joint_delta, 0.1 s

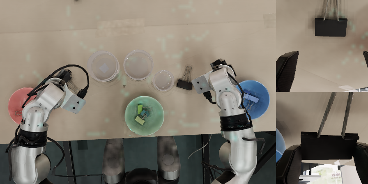R joints -84 -50 66 46 -36 -11 74, 384 -279 68, 19 -43 -88, 91 41 0, 51. L joints -81 61 -57 31 29 -30 -80, 362 245 80, 22 26 -94, -73 68 1, 73. Camera 338 -4 722, -2 1 -100, -3 -100 -1

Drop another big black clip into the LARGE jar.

R489491493473510500530460 L500500500500500500500499
